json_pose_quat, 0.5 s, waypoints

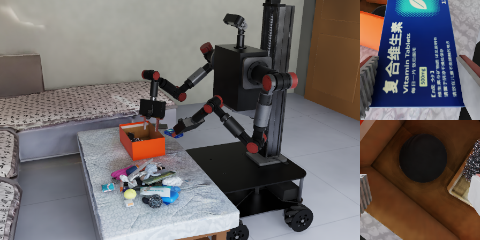R 462 -129 140, 16 17 -97, 69 -72 -1, 69. L 350 9 145, 29 -69 -67, -92 -39 0, 50. Camera 943 1677 869, -32 -88 -34, -94 34 0
{"right": {"position": [0.462, -0.129, 0.140], "rotation": [0.050, -0.921, -0.371, -0.110], "gripper": 0.069}, "left": {"position": [0.350, 0.009, 0.145], "rotation": [0.227, 0.761, -0.505, 0.338], "gripper": 0.050}}

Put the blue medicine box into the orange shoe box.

{"right": {"position": [0.420, -0.085, 0.195], "rotation": [0.088, -0.721, -0.681, -0.089], "gripper": 0.067}, "left": {"position": [0.351, 0.009, 0.145], "rotation": [0.227, 0.761, -0.506, 0.338], "gripper": 0.047}}
